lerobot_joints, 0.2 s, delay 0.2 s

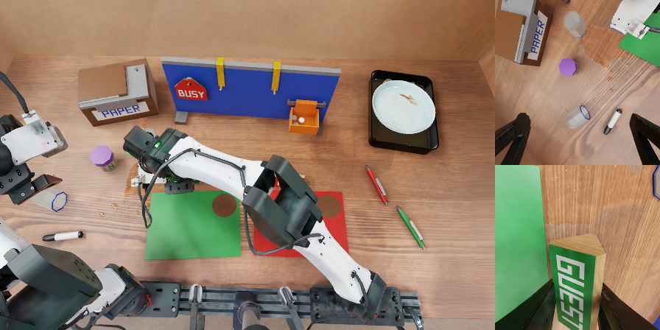R joints 60 138 118 -60 13 -38, 291 165 51, 29 3 -96, 95 9 29, 36. L joints 47 78 87 -85 24 103, 224 386 269, 45 -13 -88, -78 -53 -32, 94. Camera -47 1 799, 45 0 -89, 1 -100 1
{"right_j1.pos": 60.1, "right_j2.pos": 137.9, "right_j3.pos": 117.8, "right_j4.pos": -59.9, "right_j5.pos": 13.4, "right_j6.pos": -38.1, "right_grip.pos": 38, "left_j1.pos": 46.6, "left_j2.pos": 78.0, "left_j3.pos": 87.4, "left_j4.pos": -85.2, "left_j5.pos": 24.4, "left_j6.pos": 102.7, "left_grip.pos": 99}

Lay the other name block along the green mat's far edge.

{"right_j1.pos": 60.2, "right_j2.pos": 140.1, "right_j3.pos": 115.1, "right_j4.pos": -55.8, "right_j5.pos": 14.1, "right_j6.pos": -34.9, "right_grip.pos": 0, "left_j1.pos": 46.6, "left_j2.pos": 78.5, "left_j3.pos": 87.2, "left_j4.pos": -85.3, "left_j5.pos": 24.8, "left_j6.pos": 102.8, "left_grip.pos": 100}
